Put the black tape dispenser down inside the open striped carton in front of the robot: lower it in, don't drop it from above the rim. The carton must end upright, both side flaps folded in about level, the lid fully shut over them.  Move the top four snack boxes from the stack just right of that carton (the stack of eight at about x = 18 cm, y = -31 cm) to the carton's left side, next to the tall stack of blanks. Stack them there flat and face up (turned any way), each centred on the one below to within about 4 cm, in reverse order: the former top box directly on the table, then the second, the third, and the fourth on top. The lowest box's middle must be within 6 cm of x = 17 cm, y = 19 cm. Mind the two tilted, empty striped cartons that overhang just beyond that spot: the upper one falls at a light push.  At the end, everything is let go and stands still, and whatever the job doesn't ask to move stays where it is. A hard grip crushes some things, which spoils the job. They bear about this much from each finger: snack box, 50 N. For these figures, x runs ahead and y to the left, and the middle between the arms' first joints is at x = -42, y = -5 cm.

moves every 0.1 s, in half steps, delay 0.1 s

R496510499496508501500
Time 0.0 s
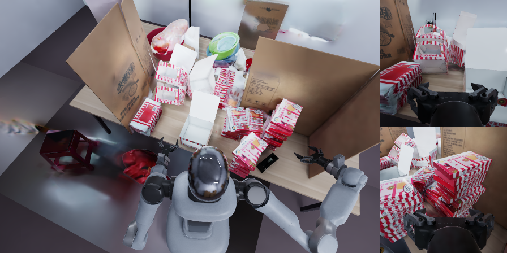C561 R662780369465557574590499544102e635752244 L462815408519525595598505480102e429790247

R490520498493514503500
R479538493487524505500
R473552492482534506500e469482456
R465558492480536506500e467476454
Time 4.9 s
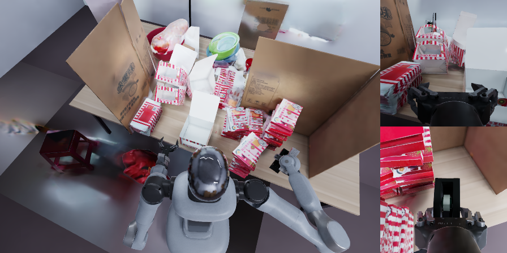C561 R650817365529587539580500440063e640735245 L462815408519525595598505480102e429790247

R510354510526480485490e445456433
R512358503522480484490
R511358505522480484490
R509358506522480482490
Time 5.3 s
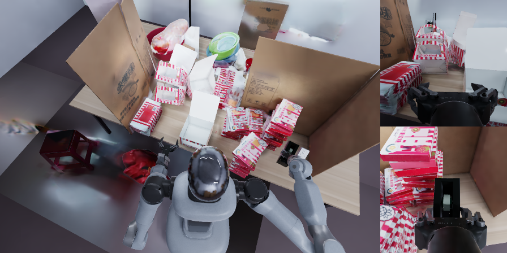C561 R650789367528577557588502453063e629727232 L462815408519525595598505480102e429790247

R487370520520476484490
R468378536519472486490
R436412560517470489490
R419442572514472493490
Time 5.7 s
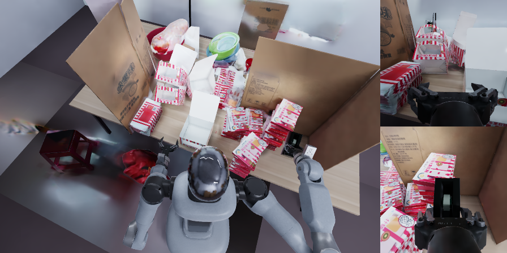C561 R644765373522566572596500471063e623716228 L462815408519525595598505480102e429790247

R394472581509470498490
R392484581507472497490
R389498576503476497490e584532592
R384504573500478498490e589542610
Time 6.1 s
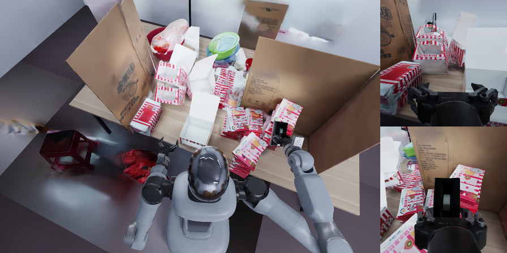C561 R625761387509563577599499489063e634717239 L462815408519525595598505480102e429790247

R376510569500478500490
R378516563498480500490
R378520559496480499490
R377522559494480499490e551540667
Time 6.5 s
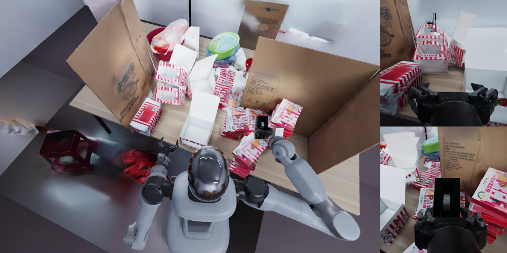C561 R601766400499565576600498502063e650723264 L462815408519525595598505480102e429790247

R377524557494482499490e535540676
R377524555496482499490
R378528551494484499490
R381534548492486498490
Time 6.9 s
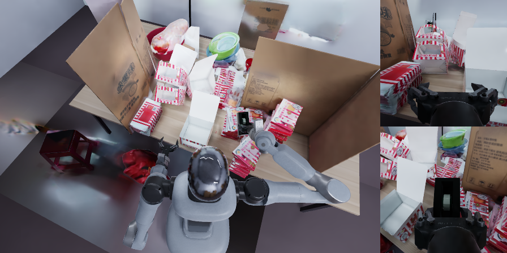C561 R576772410491569572599498515063e655729298 L462815408519525595598505480102e429790247

R380538545490486498490
R380540543488486497490e452480653
R380542541488486497490e440464644
R386540543491486496490
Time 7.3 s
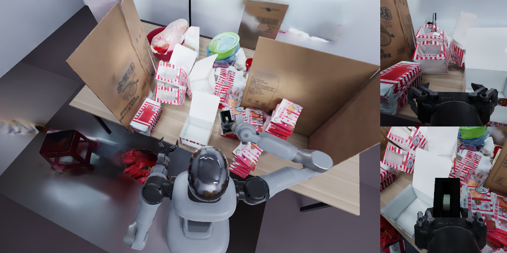C561 R552782417484575564597499525063e648730330 L462815408519525595598505480102e429790247

R385542540489488495490
R385544538489490495490e409464617
R387550539489488495490e401456605
R394552542489488494490
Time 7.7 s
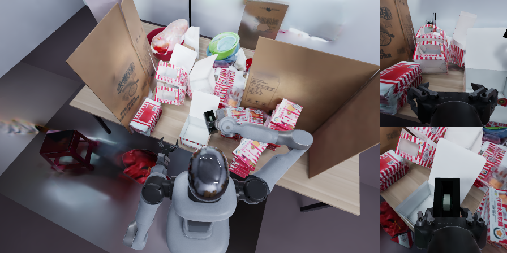C561 R528792423481581555594499534063e632725355 L462815408519525595598505480102e429790247

R411574540485490493490
R423594532481490494490e403490567
R452592524483494492490e422480548
R474574525490496492490
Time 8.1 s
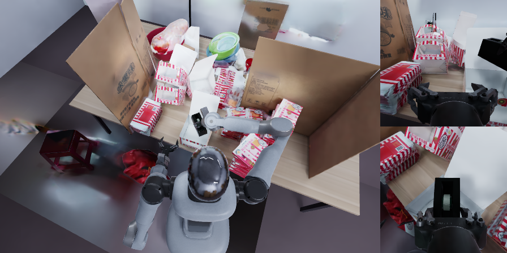C561 R510809427480588542590500543063e614723370 L462815408519525595598505480102e429790247

R491536521
R498510510e489490506
R498492508e496482501
R498490508
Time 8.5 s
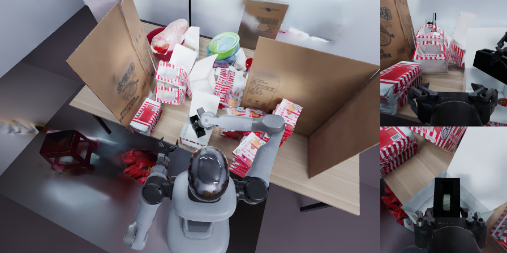C561 R508817429482591538590499544063e607722373 L462815408519525595598505480102e429790247

R498492508
R499492506
R499492506
R499494504
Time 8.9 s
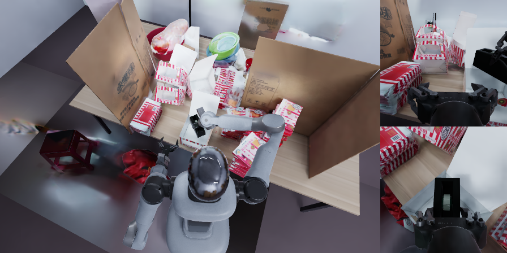C561 R508817429482590539590499544063e607721373 L462815408519525595598505480102e429790247

R500496502
hold
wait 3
R500532500 L501500504501504504500
R500564500498498500490 L502500509504510511500
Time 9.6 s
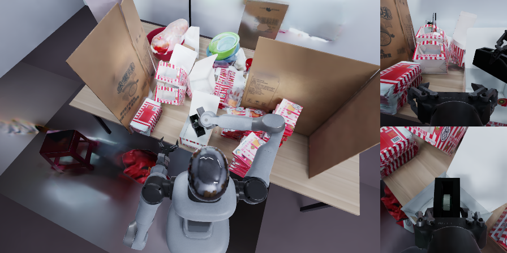C561 R508816430482590540590499544063e606721374 L462815408519525595598505479102e427790247

R502608492489498495490e461514518 L502498517506520520489
R503628495485500493490e441512524 L503498523509526526489
R506626501486500491490 L500498529512530531483
R510624502486502491490 L502500529509532533489
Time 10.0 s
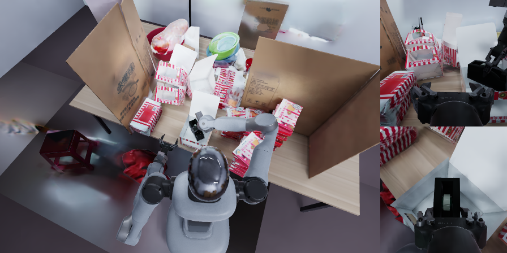C561 R507836429483593534589500545063e599725377 L464815411530524592591521465091e418789253

R507600497489502494490e448526515 L499500531509530535485
R505574497493502496490e454508512 L503498531511532533490
R505552503 L503500531511532533485
R505546505 L499502533511532535490
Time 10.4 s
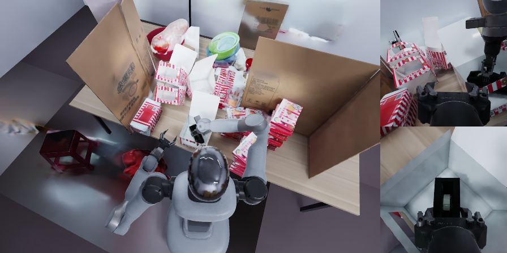C561 R507853429486595528590500545063e591730380 L466814417545526585573544448075e403785266

R503532497498500498518 L502500529511532533485
R501514494498500500518e483488504 L502500529511532533490
R503472497500500500516e495460503 L504502529509532533485
R509442498500498498506 L501502531509532535489
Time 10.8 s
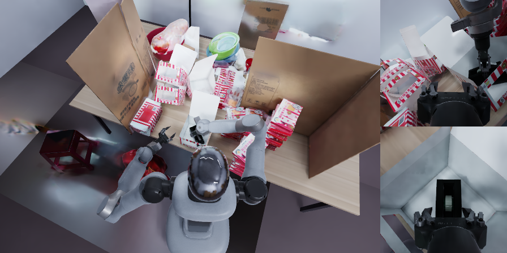C561 R507856430486595528590500544076e589730380 L467814423557532576547563438058e392780280

R510410494502498500487 L501502531511532535485
R514396491505500503487 L501500531511532533490
R521398486509500504469 L501500531509530533485
R524410483511498505476 L499500533509530533489
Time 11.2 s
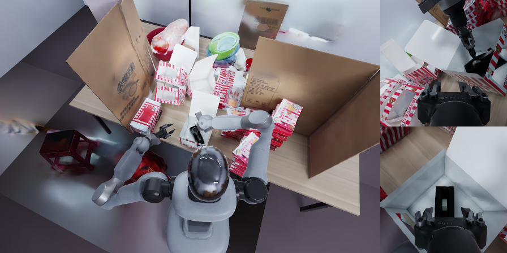C561 R509838430485594532590499544066e595718378 L469814428565542564514575436042e385774295

R538424476513496507462 L501500531511532533485
R551430472515496507474 L501500531511532533490
R584462455514492509469 L501500531509532533485
R607490442514488509480 L501500533509532533489
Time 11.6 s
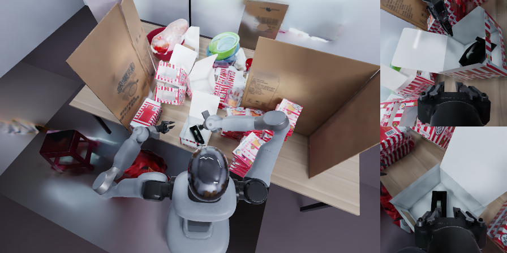C561 R517821428479588543589498546025e610709369 L470814433567554551481579442025e384772309

R609516440509492506479 L505502532511530533485
R585516447507492506488 L510506531512530531490
R544514467 L519514527510532531485
R519512480 L523522524509532533490
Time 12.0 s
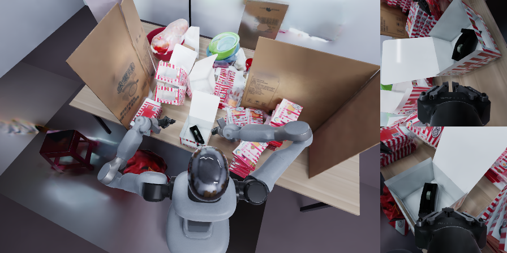C561 R535820420472582549585498552000e629708355 L472815438563566541450575456007e388773322

R500508490 L539536507506520520500
R502508492 L549550492503506507500
R504508493 L534538487
R504508493 L514514491e498496502
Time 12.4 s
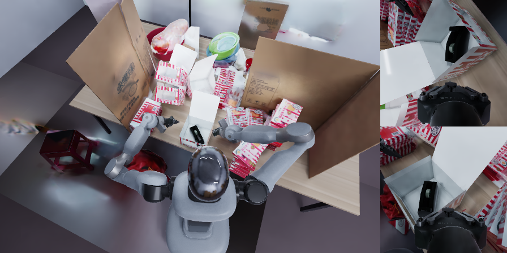C561 R536820419472582549585498552000e631709353 L479823439559572536437569466000e393776330

R504508493 Le493490503
R501506494
R501504496
hold
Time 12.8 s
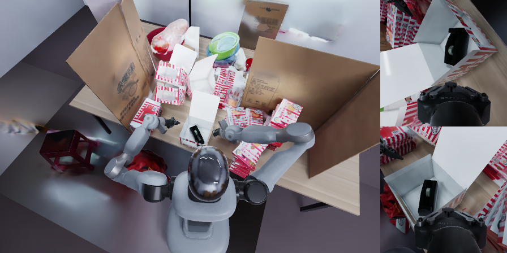C561 R536821419472583549585499552000e631709353 L480823439559572536437569466000e393776329

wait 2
R504520499 L504506501
R508538500 L508512502
R504544501 L515516497
R495536505 L520516494
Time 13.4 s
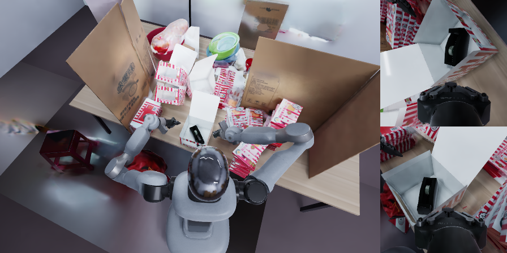C561 R537826418472583548585499552000e630711355 L481824439559572536437569466000e394777330

R473524512 L536516487
R459518520 L547516482
R457518519 L543522481e509510504
R468524515 L534528485e508508502
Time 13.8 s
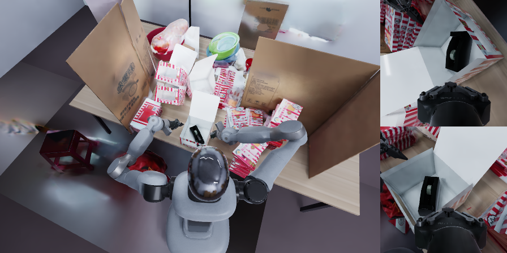C561 R531831420472583548585499552000e626714359 L488827437559572537437570465000e395779330

R496484509 L501492496500502498514
R515438505 L477450503501500496506
R541410546510484508500 L433444498510496490520
R557414576517468516500e570478423 L414456481517494479515
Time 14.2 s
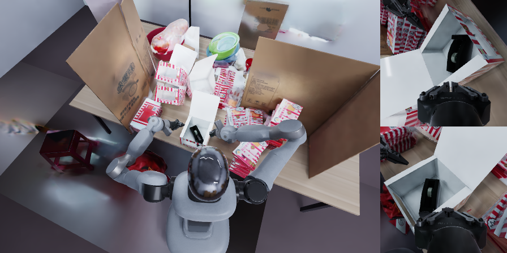C561 R531826421469583547583500555000e627712358 L487823436561569538439572466007e393776328

R590428602519470514500 L397484465515492479533
R587430605519470514500 L401484466515492477525
R586436613519470514500 L413490469514492481531
R586442621521470517500 L420496474512492484519
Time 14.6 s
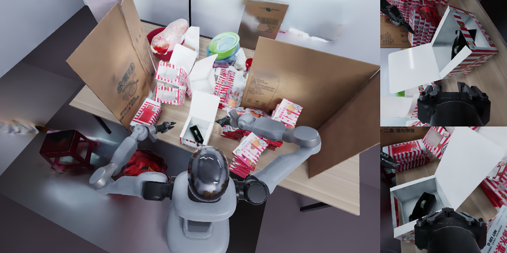C561 R543811437447572545566501576000e636711348 L468817431570553549455585473041e380764311

R562486630518472518500 L456500484506496491511
R536526635517476518500 L481506494
R470526590510488508500 Le494484507
R423504551 Le494482509
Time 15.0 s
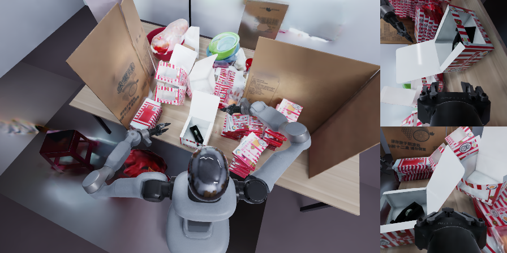C561 R550809459430559540549500587000e631717355 L461817428571546553460588476056e377757305

R407466465e506486493
R433452403498498500500e546470449
R450462374493508492500
R441478368493512486500
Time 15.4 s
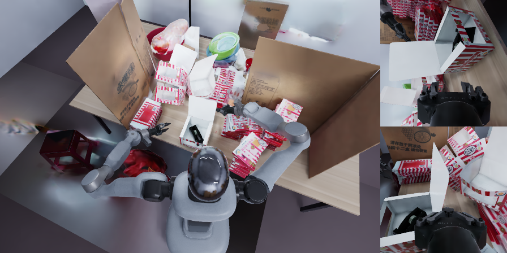C561 R538805453433560543552498585000e631716355 L461816429571546553460588476056e376755305

R432508364485518482500
R438528374480528479500
R434544389478530477500 Le496486507
R431552403478530479500 Le496486507
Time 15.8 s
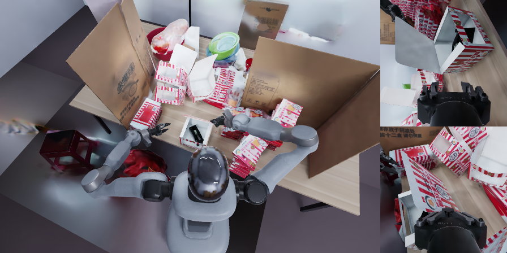C561 R529809430451574547569499573000e634711351 L461817428571547553460588476056e376754306

R438572417480528481500
R443586424481526484500
R459576446486516489500
R469560465493506494500
